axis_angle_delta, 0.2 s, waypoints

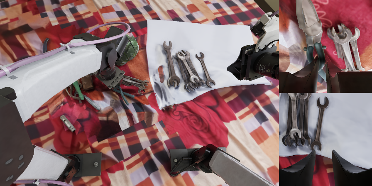R 306 -346 165, 67 17 -72, 29 -96 4, 29. L 293 72 52, 11 12 -99, 75 -66 1, 11. Camera 104 -8 584, 27 -3 -96, -4 -100 2

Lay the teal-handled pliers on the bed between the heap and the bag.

right position: 0.0 0.0 0.0; gripper: 3.0
left position: -1.1 -0.6 -2.3; rotation: -0.15 0.99 0.03 2.9; gripper: 0.0
